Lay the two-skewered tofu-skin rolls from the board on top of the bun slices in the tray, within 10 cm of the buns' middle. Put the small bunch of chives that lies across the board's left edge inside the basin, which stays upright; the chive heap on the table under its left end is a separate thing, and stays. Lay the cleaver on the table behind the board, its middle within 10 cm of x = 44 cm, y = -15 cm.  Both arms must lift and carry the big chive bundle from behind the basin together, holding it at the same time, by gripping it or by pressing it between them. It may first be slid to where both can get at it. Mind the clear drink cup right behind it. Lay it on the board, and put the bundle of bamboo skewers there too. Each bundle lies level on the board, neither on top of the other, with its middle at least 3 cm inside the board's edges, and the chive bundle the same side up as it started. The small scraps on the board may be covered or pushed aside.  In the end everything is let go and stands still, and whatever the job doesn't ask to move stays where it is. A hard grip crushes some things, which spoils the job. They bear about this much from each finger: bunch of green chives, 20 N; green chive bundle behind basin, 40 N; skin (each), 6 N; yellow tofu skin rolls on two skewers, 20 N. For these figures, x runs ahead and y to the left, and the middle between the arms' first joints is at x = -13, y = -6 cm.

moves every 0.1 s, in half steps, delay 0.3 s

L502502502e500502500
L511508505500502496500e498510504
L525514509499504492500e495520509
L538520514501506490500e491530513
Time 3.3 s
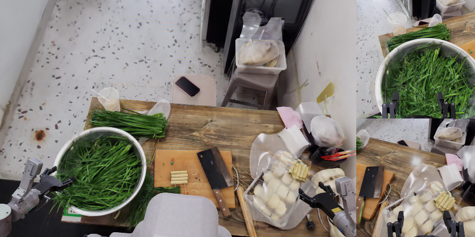C562 R617747317476558577595500530070e597739203 L400754330535559572590498457070e401717208

L550524519501510488500e490540519
L565528523501514486500e487548528
L577528528502516484500e485554534
L590526531502518484500e486558540
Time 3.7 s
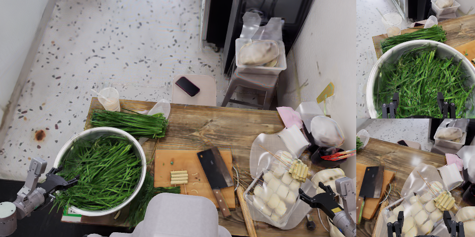C562 R617747317476558577595500530070e597739203 L405758332541558571589493455070e400722210

L602522531502522484500e485560548
L614516532502526484500e482560558
L622512527501530486500e483558564
L625508523501532490500e484554572
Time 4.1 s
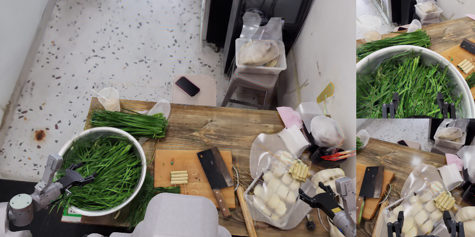C562 R617747317476558577595500530070e597739203 L421764337554552566582484445070e397732217

L629504519503534494500e484548576
L628502511504534498500e484542580
L623500503504536500500e487534584
L616498494504536504500e487526586
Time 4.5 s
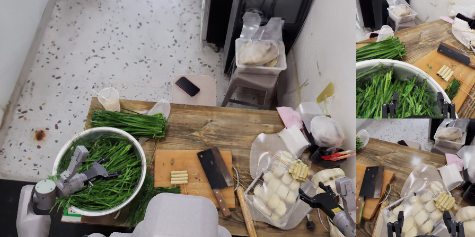C562 R617747317476558577595500530070e597739203 L449768342573547551565477428070e394744232

L605502487503536510500e487516586
L595504482505534513500e487508586
L580508479506532515500e489500582
L566514477506530517500e488492578
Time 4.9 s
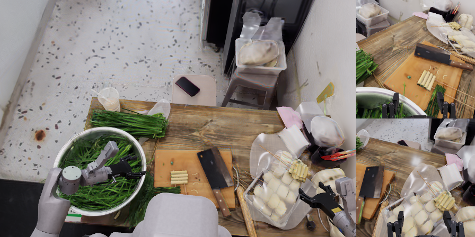C562 R617747317476558577595500530070e597739203 L472769341581549532546480413070e391750248

L552516476506528519500e490486573
L540520478506526521500e489482568
L528522479506522521500e490478561
L514524482505518524500e492474553
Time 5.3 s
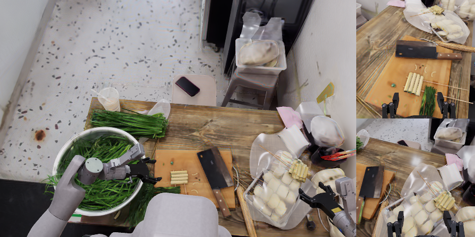C562 R617747317476558577595500530070e597739203 L485772337580558517529488405070e388749263

L505524487504516522500e491474547
L499520490506514519500e492474537
L493520493506510519500e493476531
L493518493504508516500e495478525
